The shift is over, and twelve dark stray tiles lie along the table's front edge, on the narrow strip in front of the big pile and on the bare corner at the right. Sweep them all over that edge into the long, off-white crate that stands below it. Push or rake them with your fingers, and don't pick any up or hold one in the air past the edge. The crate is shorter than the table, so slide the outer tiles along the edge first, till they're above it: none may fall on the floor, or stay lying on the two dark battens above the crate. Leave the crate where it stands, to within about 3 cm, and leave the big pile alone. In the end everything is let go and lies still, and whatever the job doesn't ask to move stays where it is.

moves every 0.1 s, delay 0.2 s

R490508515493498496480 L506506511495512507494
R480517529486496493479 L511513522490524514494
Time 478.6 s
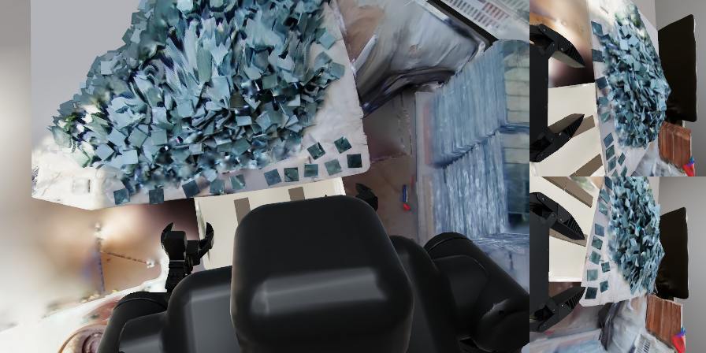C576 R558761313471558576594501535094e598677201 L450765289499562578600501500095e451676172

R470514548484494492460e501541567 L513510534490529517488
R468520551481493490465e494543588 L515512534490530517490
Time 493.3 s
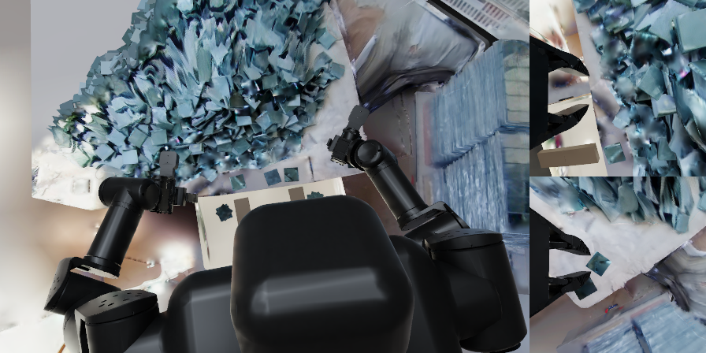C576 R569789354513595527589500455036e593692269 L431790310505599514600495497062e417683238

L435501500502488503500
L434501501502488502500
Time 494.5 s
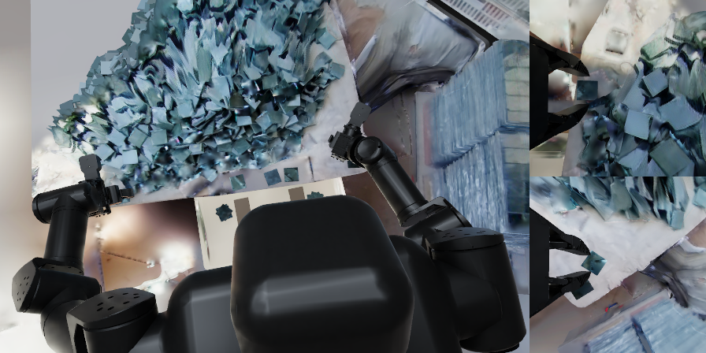C576 R569789353514596526589499454036e593692270 L384791311494598520596500526062e410677242

L501507501
L501505501
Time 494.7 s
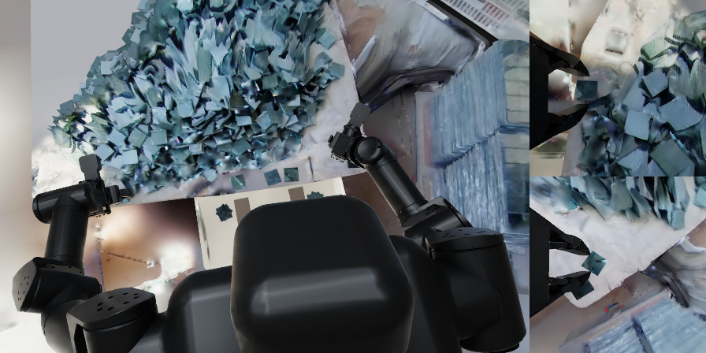C576 R569789353514596526589499454036e593692270 L384792312494598520596500526062e411677243

L500503500
L499503500
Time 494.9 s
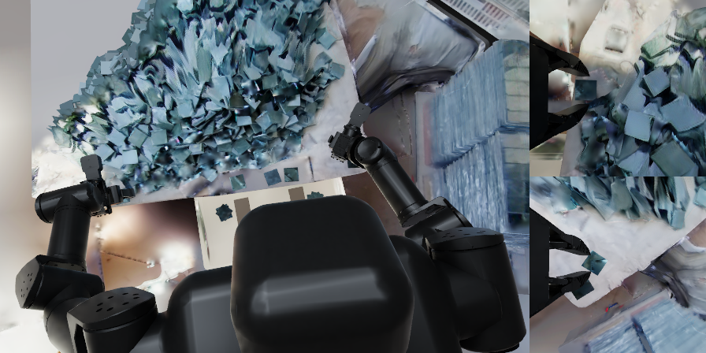C576 R569789353514596526589499454036e593692270 L384793312494598520596500526062e411677243

L500504499
L501504500
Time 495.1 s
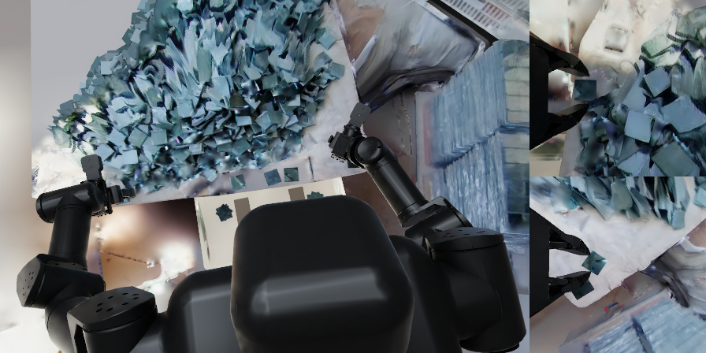C576 R569789353514596526589499454036e593692270 L384794312494598520596500526062e412678244

L500504500
L500504500
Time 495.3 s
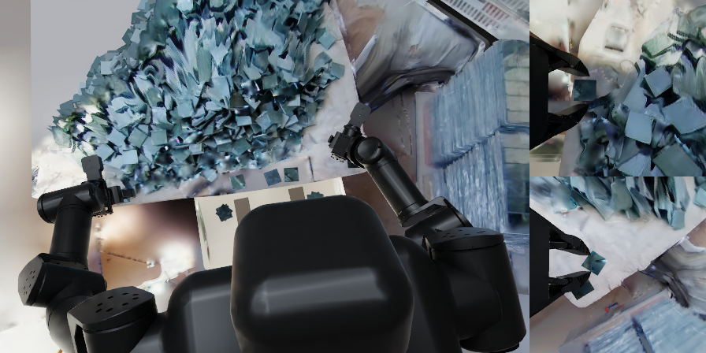C576 R569789353514596526589499454036e593692270 L384794312494598520596500526062e412678245

L500500500
L500500500
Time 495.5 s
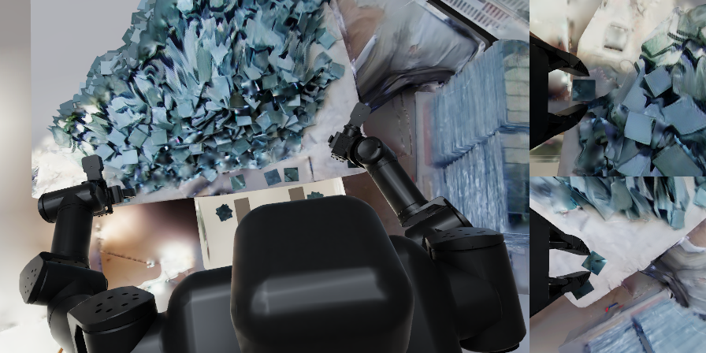C576 R569789353514596526589499454036e593692270 L383795312494598520596500527064e412678245

hold
hold
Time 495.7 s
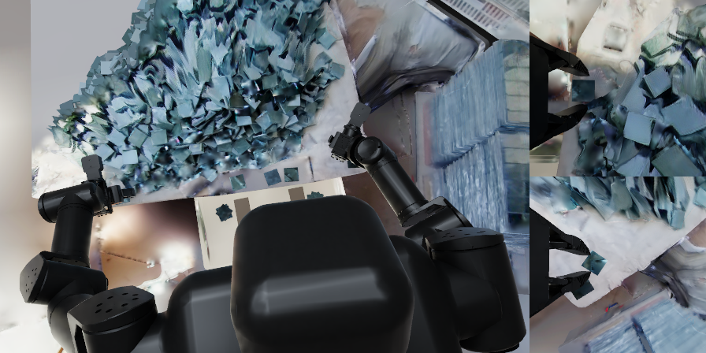C576 R569789353514596526589499454036e593692270 L384795312494598520596500526064e412678245

hold
L500502500
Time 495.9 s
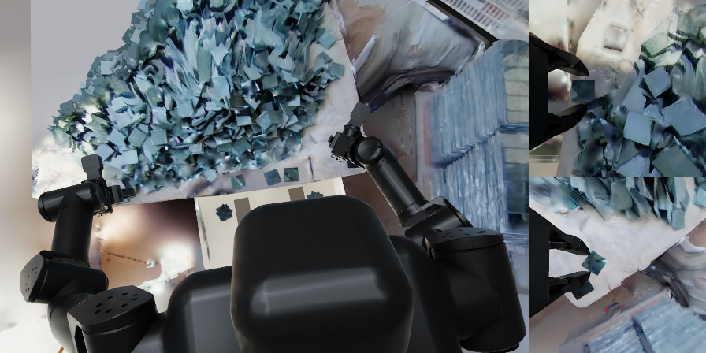C576 R569789353514596526589499454036e593692270 L383795312494598520596500526064e413678246

L500503500
L501503499
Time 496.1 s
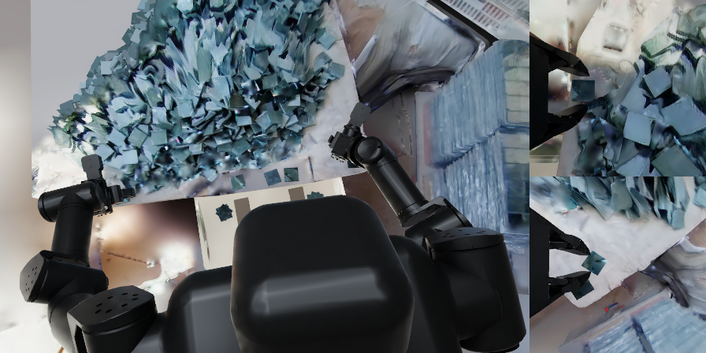C576 R569789353514596526589499454036e593692270 L383795313494598520596500526064e413678246

L502503498
L502503497
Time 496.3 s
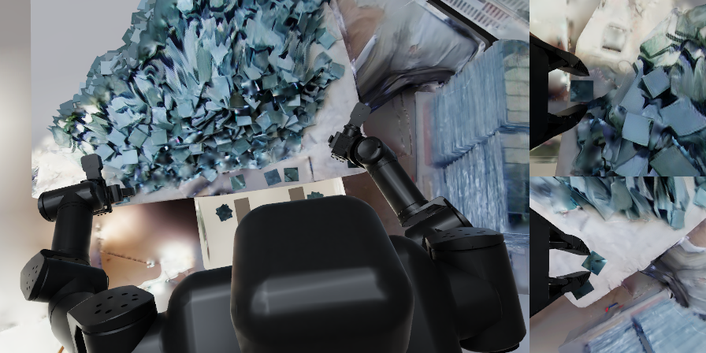C576 R569789353514596526589499454036e593692270 L383795313494598520596500527064e413678246

L502503497
L502503497
L502503497
L502503497
L502503497
L504499496
L506496494500499499500
L504496496
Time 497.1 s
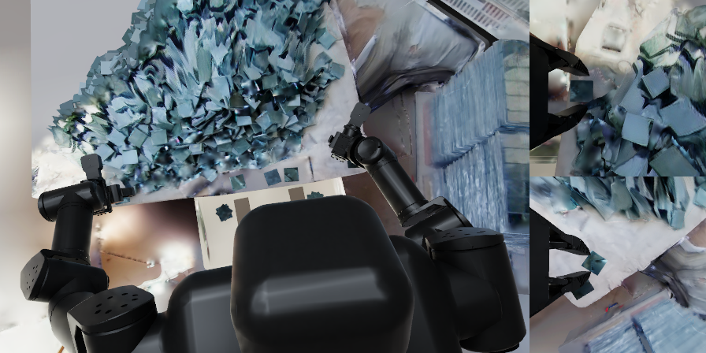C576 R569789353514596526589499454036e593692270 L384795313494598520596500526064e412678245

L499498498
hold
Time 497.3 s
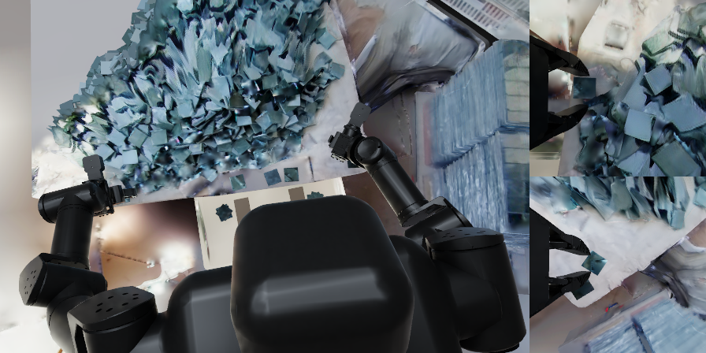C576 R569789353514596526589499454036e593692270 L385794312495598520596500527064e412678244

hold
hold
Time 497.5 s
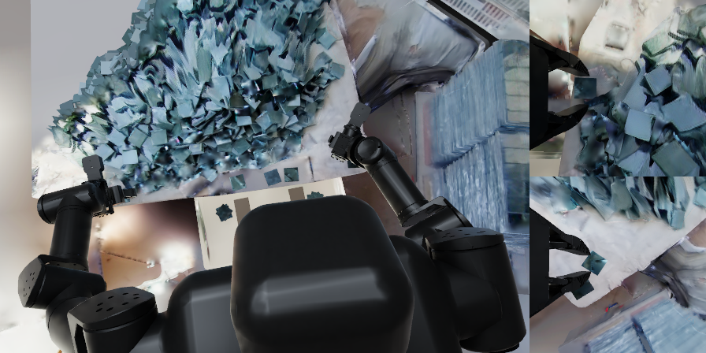C576 R569789353514596526589499454036e593692270 L385794312495598520596499527064e412678243

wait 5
R507499515505500498500 L499500500500504500493
R514497529509500496500 L499500500500507500493
R516503530509500495500 L502499501501510501489
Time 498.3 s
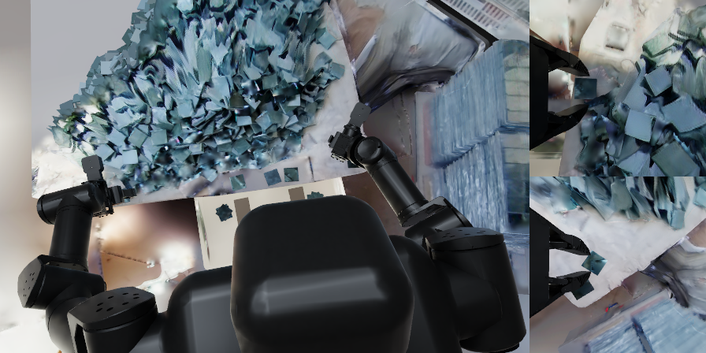C576 R570789356515595529589500454036e593691271 L385794312496598520597499525062e411677243

R514509526508500495500 L505498500501513501492
R506512511504500498500 L517499500498508500494
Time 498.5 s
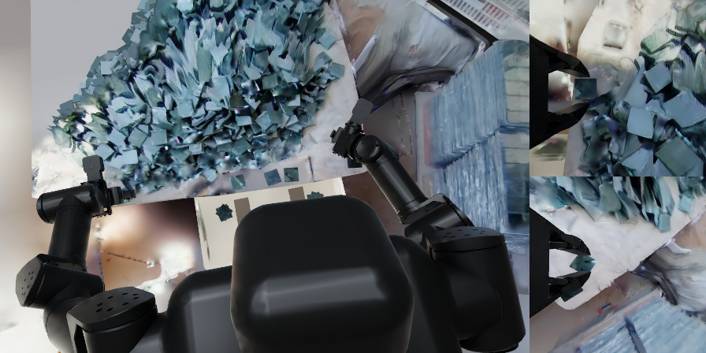C576 R574788363518591536589500454036e592691273 L385793312496598521598500519056e411677243

R500510501 L526501502495502499500
R497507494 L535501506495500498500
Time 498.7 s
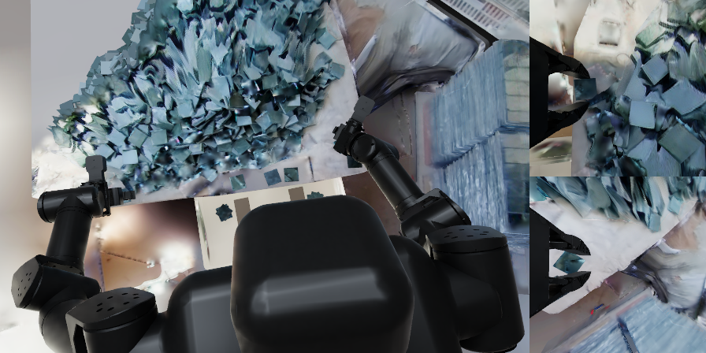C576 R576791366520590539589500454036e591690275 L386793311497598520599501513052e410677243

R493503491498500501500 L535499508495500499500
R490503482492500504500 L534499508496500499500
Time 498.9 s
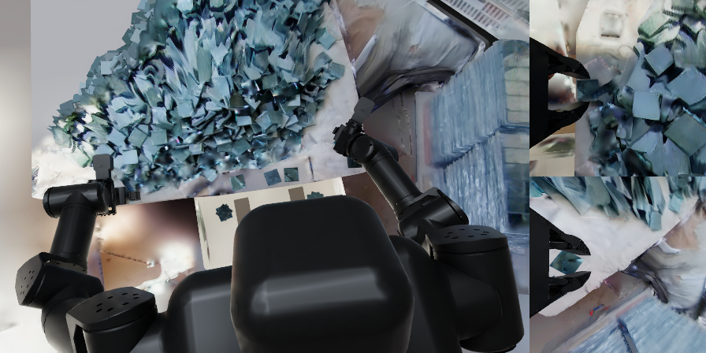C576 R576792366520590539589500454036e590691275 L393794312498599516599500513051e412678244

R487502477488500507500 L534499509496500498500
R489500478492500504500 L534499507496500499500
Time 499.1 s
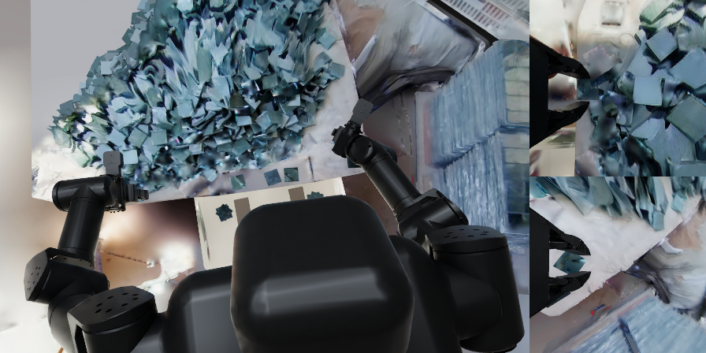C576 R573793362518592534589500454036e590691275 L400794313498599512599500513051e414679246

R490500478496500502500 L534499508497500499500
R487502474 L535500507497500499500
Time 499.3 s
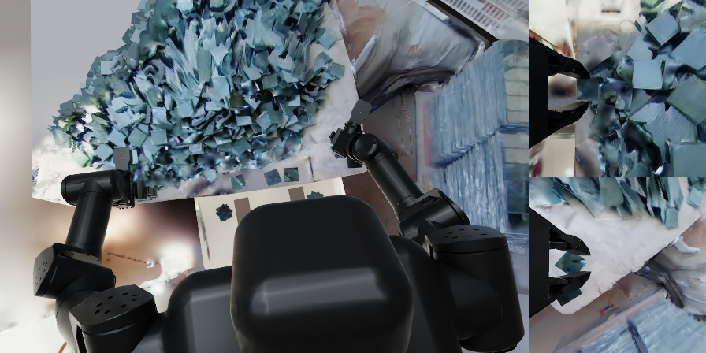C576 R571792358515595529589500454036e591691274 L406794313498600508599501513051e417680248

R488502475 L534500507496499499500
R487502476e506504483 L536499508498498499500
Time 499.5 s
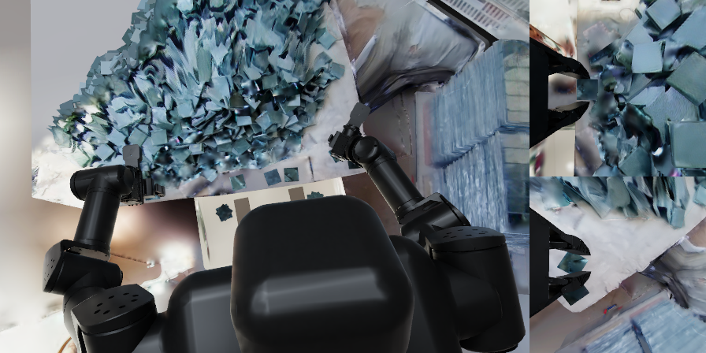C576 R569792353514595527589500454036e592692271 L413794314498600506599501513051e420682250

R486501476e505503483 L535499508499498499500
R488501474 L537500506499498499500
